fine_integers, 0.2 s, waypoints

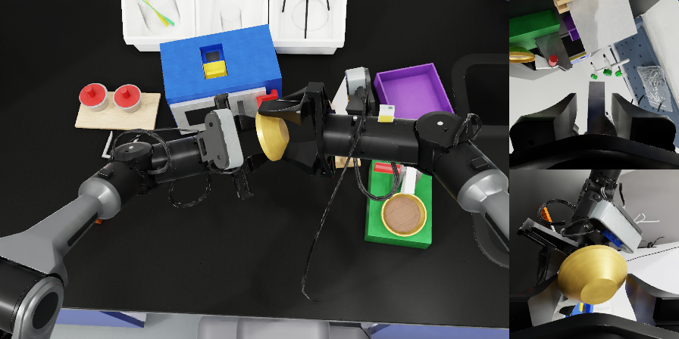R 327 22 257, 22 94 -25, 31 18 93, 75. L 350 22 192, 38 -89 -24, 88 26 40, 37. Camera 0 3 845, 41 7 -91, 5 -100 -5
32717,2183,25741,-6011,-23972,-19040,7489,35016,2228,19187,13250,12858,-5265,3694

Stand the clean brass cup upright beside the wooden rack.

32707,2177,25727,-6018,-23968,-19038,5010,35077,2315,19381,13333,12770,-5064,3604
